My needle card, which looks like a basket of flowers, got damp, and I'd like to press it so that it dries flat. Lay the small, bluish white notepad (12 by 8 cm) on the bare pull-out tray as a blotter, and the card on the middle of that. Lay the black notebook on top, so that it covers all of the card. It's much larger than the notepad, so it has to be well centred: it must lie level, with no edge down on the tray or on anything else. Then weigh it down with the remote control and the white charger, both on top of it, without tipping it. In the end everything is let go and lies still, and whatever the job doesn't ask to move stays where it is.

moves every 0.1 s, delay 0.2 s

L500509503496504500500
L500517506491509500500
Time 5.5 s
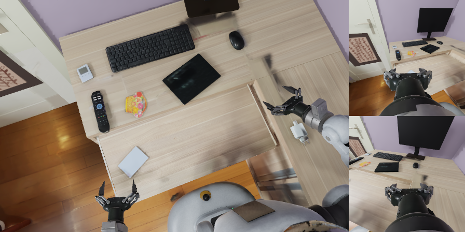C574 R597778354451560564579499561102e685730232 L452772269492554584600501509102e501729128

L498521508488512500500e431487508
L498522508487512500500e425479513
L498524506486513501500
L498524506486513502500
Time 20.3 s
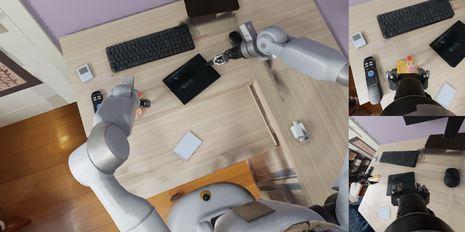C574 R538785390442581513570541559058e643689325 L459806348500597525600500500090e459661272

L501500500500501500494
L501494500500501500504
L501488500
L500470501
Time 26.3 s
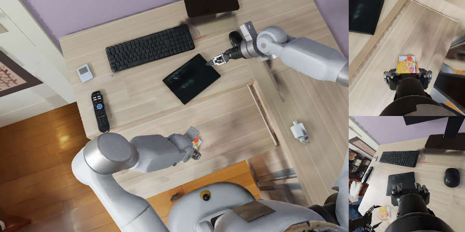C574 R538785390442581512570541559058e643689325 L516823306516597519579500438101e454675273

L498474515498484495493
L495477522499483495489
L495479526499483496493
L493481528499482496490
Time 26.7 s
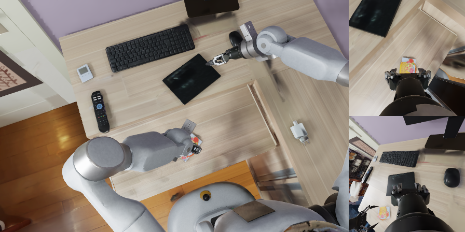C574 R538785390442581512570541559058e643689325 L515814310517597519588494452095e451670269

L494481530499482495493
L492483530500482495489
L492483532500482495492
L492483531500482494489
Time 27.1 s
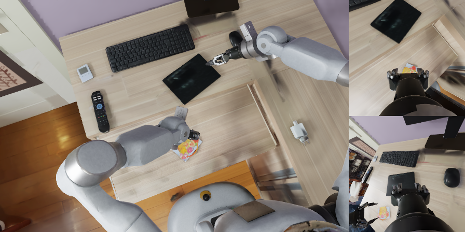C574 R538785390442581512570541559058e643689325 L513807320518596521596487477084e448668266

L492483532501482495492
L492484531502481495489
L494483530502482495493
L492484528501482495490
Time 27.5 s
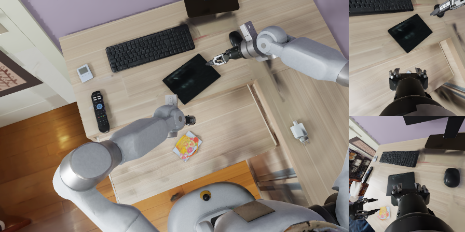C574 R538785390442581512570541559058e643689325 L510801332520595526598479503071e446669264

L493484529502482494493e487518490
L492484529503482495493e484525489
L493485528502481494500
L496484527502483494500
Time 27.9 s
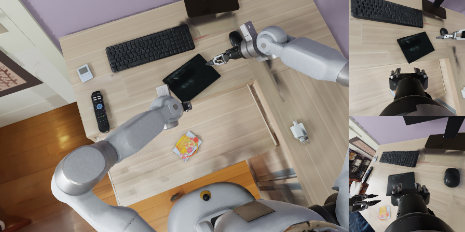C574 R538785390442581512570541559058e643689325 L507794343519593533592472527061e443672262

L494486524503486496500e493519495
L495490518502489497500e491525493
L497493514501491497500
L498492513502492498500
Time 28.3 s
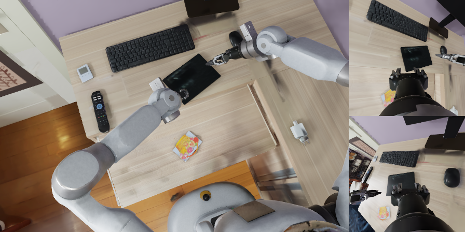C574 R538785390442581512570541559058e643689325 L505789352516590540582465546058e440679260

L497493511502493498500e496516496
L499495508501495498500e496520495
L498496507501495498500
L499495507501496499500
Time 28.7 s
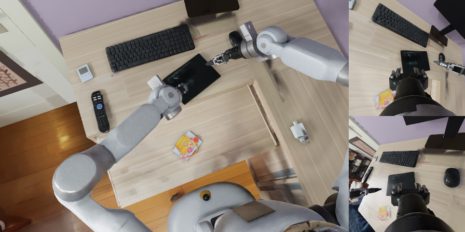C574 R538785390442581512570541559058e643689325 L504787357515589543575462554058e439685258

L498496505501496499500
L498496506501496499500e498513498
L499496506501496499500e498515497
L499497504500497499500
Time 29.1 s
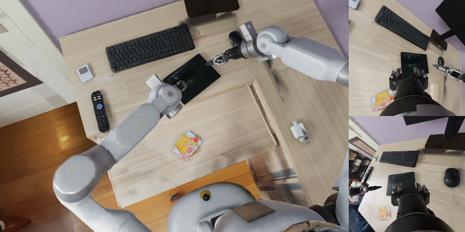C574 R538785390442581512570541559058e643689325 L503785359513588545571460557058e438688258

L499498503
L499498502
hold
hold
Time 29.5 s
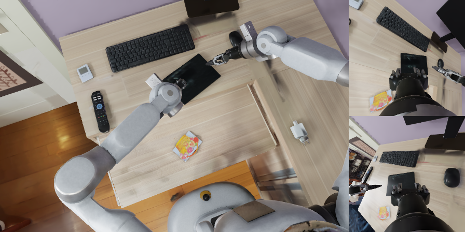C574 R538785390442581512570541559058e643689325 L503785360512588546569460560058e438691258

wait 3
R495509505 L497508509
R490519510 L494517517
R493530506 L495528513
R500534503e484506505 L495535505500500500500
R503529500e487502504 L498531499
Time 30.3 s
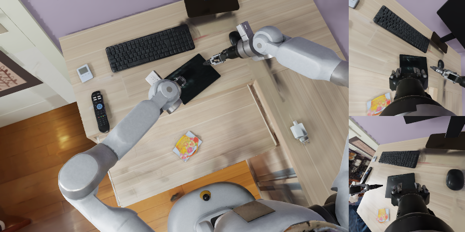C574 R535789392442580512569541559058e639691327 L502789365513588546569459559058e440693260

R503521501 L499524498
R497510498 L505511504
R494506494 L508506506
R490501492e494492502 L509501507
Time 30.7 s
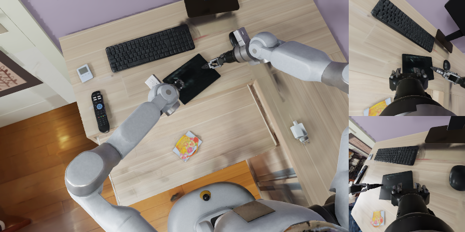C574 R535799393442581513570541559058e634693328 L502799365513588546569459559058e442698261

R490500491e493490503 L508501507
R492499492 L508500506
R491498490 L510498505
R490494490 L510494503
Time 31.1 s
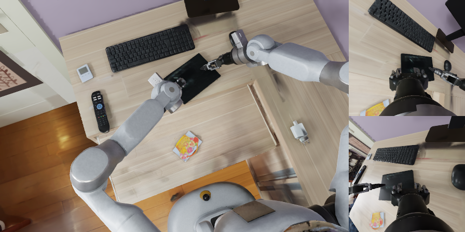C574 R534800392443581514571540558058e633692329 L503800368512588545569460560059e444698264

R490491490e496488501 L509490502
R490484491e497483501 L510482502
R490478492 L510475504
R491472492 L510469505
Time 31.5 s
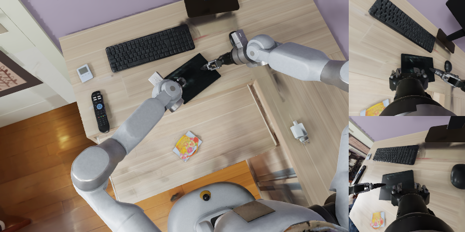C574 R534798391444581514571539558059e633689329 L503799367511589544569461561059e445698264

R492469491 L510465504
R491479492 L510475504502502499500
R490490493e498492500 L510487504502502499500e499503499
R491498490e496495501 L510496502e500506499
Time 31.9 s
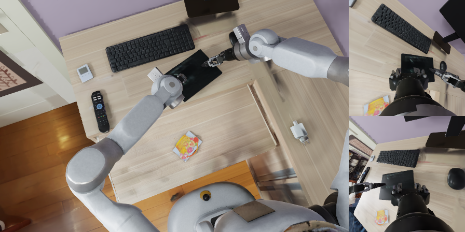C574 R534789392444581514571539558059e634683328 L503790368511589545569461561059e443694263

R490497491 L510496502
R490497492 L509495503
R490497492 L509495503
R490497492 L509495503
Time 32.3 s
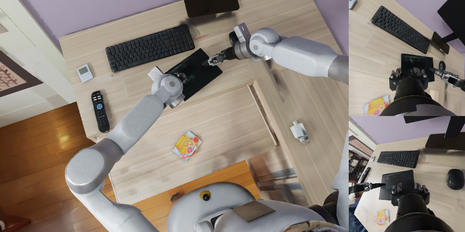C574 R534788392444582515571539558059e634681328 L503789368511589545570461560059e443694262

R490497492 L509495503
R490497492 L509495503
R490497492 L509495503
R490497492 L509495503
R490497492 L509495503
R490497492 L509495503
R489497482499499502500 L509495493
R489498472 L508496483
R489499461 L508497474
R489499457498499502500 L508498469501502498500
R489499454 L508498466501503498500
R490499454 L509498467501503499500
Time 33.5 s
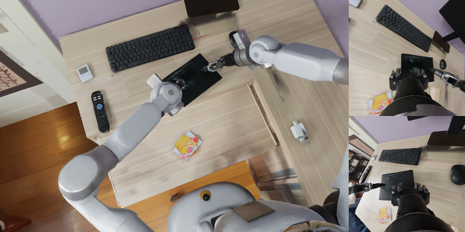C574 R533789384444581516572538558059e638680327 L502789360511589545569461560059e439694258

R490499455 L510498467501503499500
R490499454498499502500 L509497467501503499500
R490499453 L508497467502502498500
R491499453 L508497467502502498500
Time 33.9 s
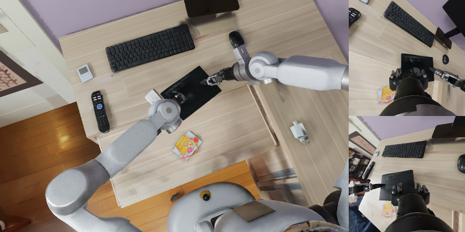C574 R533789370444581516572539557059e643680325 L502790346512589544570461560059e433693249

R491499454498499501500 L509497467501503498500e491487484
R491499454 L509497467501503499500e492485485
R490498454 L507496468
R491499453e509510496 L508497468502502498500
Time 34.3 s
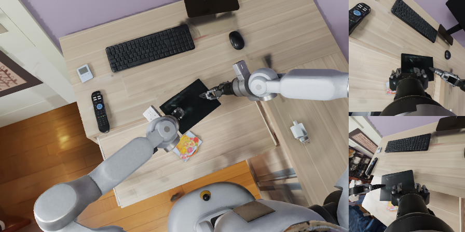C574 R532790355444581517573539556059e647680323 L501791331512589544570461559059e428691240

R492499453e509513496 L508497468501502498500
R491499453498499502500 L508497468501503499500e494491482
R490500454 L508499468502503499500e494489483
R491502454499498502500 L507500469502502498500
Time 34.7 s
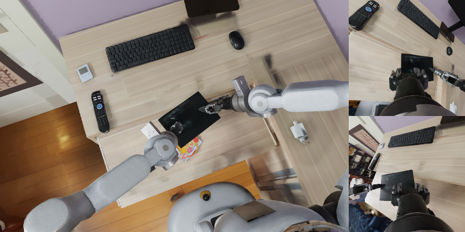C574 R531791341445582517574539555059e650683322 L500792318512589544571461559059e424689231

R492508455499498502500 L508506470501502498500
R493513455498498501500e496519502 L507510473502502499500
R494520461497498501500e494524503 L508517477502503498500e499498497
R492524467498498502500 L508522482501502498500e501496506
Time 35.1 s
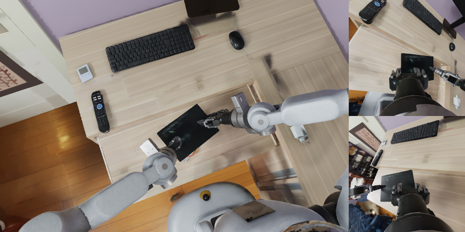C574 R530794328444581518574539555059e649686323 L499795304512589544572461558059e422688223

R493528476 L507525492
R494531480 L507528498502503499500
R494529485 L507526503502503499500
R493527488498499502500e494526499 L506525505e509500529
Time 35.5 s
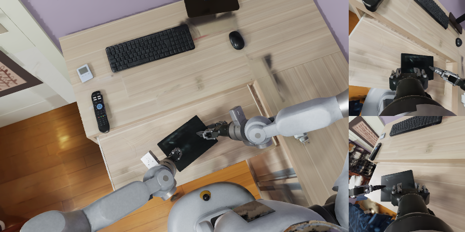C574 R530805321445581518574539555059e646695324 L500806296513589543572461558060e423688225

R494520490e497522498 L507517507503501498500e509495530
R493514490 L506510507503502499500
R493505492499498502500 L503503505
R496500493499498502500 L502500503
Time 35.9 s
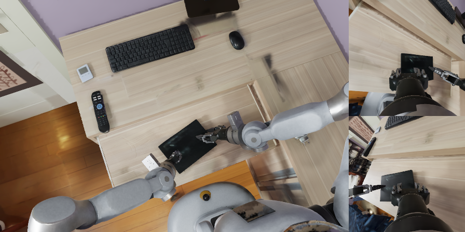C574 R530817319445581518575539554059e644703324 L500817296514589543572461557060e425690233

R499498495499498502500 L499498500e501491505
R503499498 L496498498e501489504
R505497501499499501507 L494496496500500500507
R507494505500500500507 L494495494500500500507
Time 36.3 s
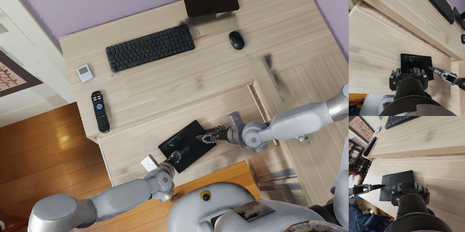C574 R530818319444581517574540554059e644703323 L499818296515588545572459556059e425689234

R507483505500500500505 L495484493500500500506
R506473504 L496475493
R506463505e524487489 L497464495
R505458505e526487486 L497460494
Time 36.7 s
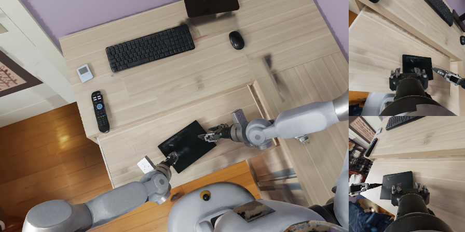C574 R533815320443581516573541555065e648701322 L496815294514588545572460556065e424685231

R502473503 L500475497
R499490501 L503492498
L501501497
L501500498
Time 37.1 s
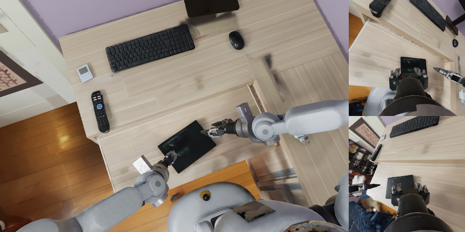C574 R534801322443580516573541555065e656696318 L495801293515588545572459555066e422678220

hold
hold
hold
hold
hold
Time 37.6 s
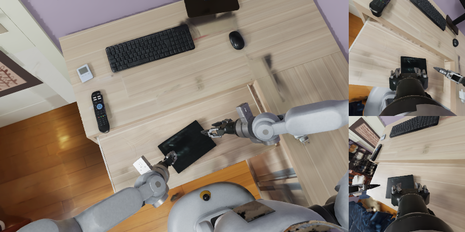C574 R535801322443580516573541555065e656695318 L495801293515588545572459556066e422677219

hold
R508498500500493499500 L490498505499502501500
R517496500500487497500 L479496511499503503500
R521495508501485497500 L468493518499502505500
R520495507502483497500 L467493517498503505500
R521496508502483497500 L466493519499503505500e499496490
R521495506502483497500e509489494 L465494518499503506500e499498492
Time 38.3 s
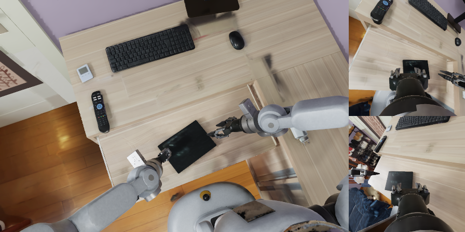C574 R541800320444583504562539568065e660691316 L487799296514590542577464553066e422675217

R522495507502483497500 L466492519499503506500
R521495506502482497500 L466491520499503505500
R521496507502483497500 L466492520500504505505
R520496506502483498500 L466492520500504506505
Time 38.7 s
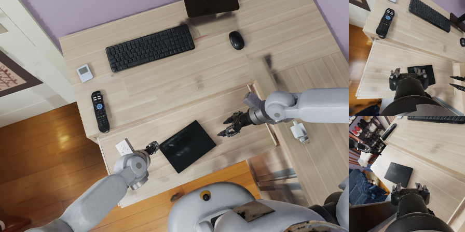C574 R550799321448585491542535583065e663686314 L474797302509592538582471549066e422673214

R521496506503482498500e491476505 L467492518499503506505
R521496506503482497500e487472507 L466492518499503506500
R522496506503482497500 L465492519499504506500
R521496506503482498500 L466492519499504505500
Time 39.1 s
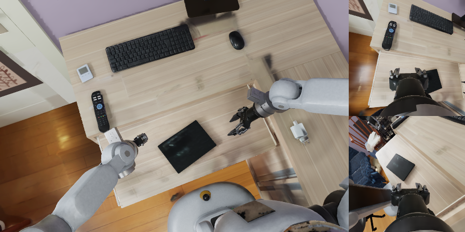C574 R558797321455587480519532593065e662680314 L462794308505593536587478545071e422670216

R521496505504482498505 L466492519500503506500e502497506
R520495505504482498505e488479504 L465492519500503506500
R520495504503482498500e487480504 L467493518499504505500
R522495505504481498500 L467492518500503506500
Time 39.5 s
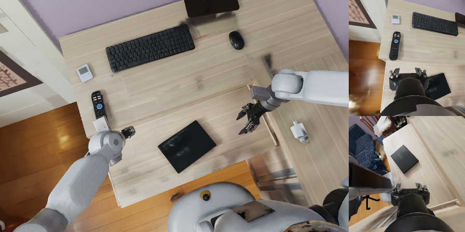C574 R567796322464589472494527596067e659673316 L449791315500594535591486540071e423667218

R521496504504482499500 L466491519500503506500
R521495503503482499500 L468491519500504505500e507487517
R521495503503482499500 L468492518500503505500e508485518
R520495504504481499500 L469493514499503506500
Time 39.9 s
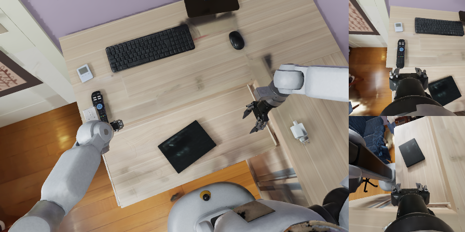C574 R576794323474591468469523592069e655667316 L436788321495594534594493534071e425665222

R521496503504481499500 L477495510500502504500
R521495503503482499500e504497496 L486496508500501502500
R521495502503482500500e507499495 L494499504e508488511
R519495502503482501500 L497500502e509485512
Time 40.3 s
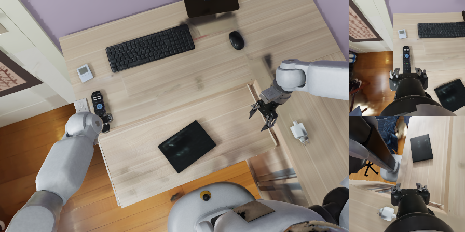C574 R583793324483593467448519583069e654663316 L427786326491594534595499530071e427662227

R520495501503481500500 L497500501
R521495501504481500500 L498500500
R520495501503482501500
R520495500503482501500 Le507489508
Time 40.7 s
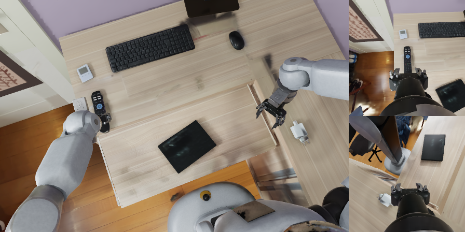C574 R593791325493595469425515564069e657662314 L425786326490594533595500530071e429658230

R521495502503481501505e516502489 Le509486510
R521495500502481502505e518505488
R519495501503482502500
R520495501503482502500
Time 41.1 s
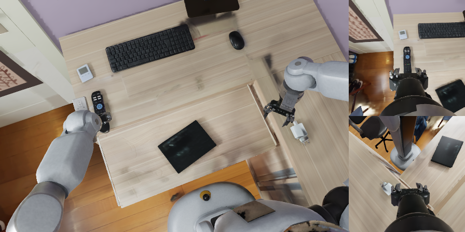C574 R602789325500596472410512541071e661661310 L425786327490594533595499530071e431655232

R520495501502481502500 Le509488510
R521495501502482502500 Le511486512
R521495501502482502500e523510481 L498499501
R521495501502482503500e524514479
